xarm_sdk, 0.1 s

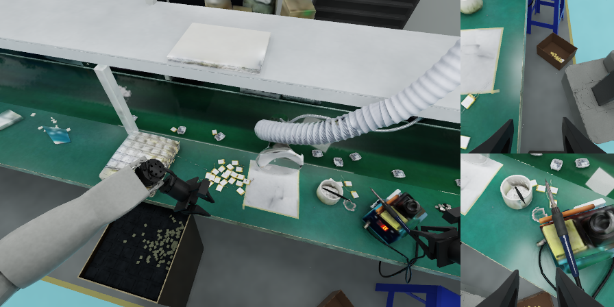R 366 -470 230, 69 18 -70, 26 -97 0, 33. L 441 121 197, -18 -72 -67, -97 25 -1, 44. Base. Camera 160 57 860, 59 0 -80, 1 -100 1
right.set_servo_cartesian([365.7, -469.9, 230.0, 180.0, -45.4, 15.0])
right.set_gripper_position(312)
left.set_servo_cartesian([440.9, 121.1, 196.6, -179.5, -48.2, -104.6])
left.set_gripper_position(411)
base.move(0.0, 0.0, 0.0)

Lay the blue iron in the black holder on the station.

right.set_servo_cartesian([364.4, -470.5, 229.3, 179.9, -45.3, 15.0])
right.set_gripper_position(320)
left.set_servo_cartesian([440.9, 120.9, 196.8, -179.6, -48.2, -104.6])
left.set_gripper_position(423)
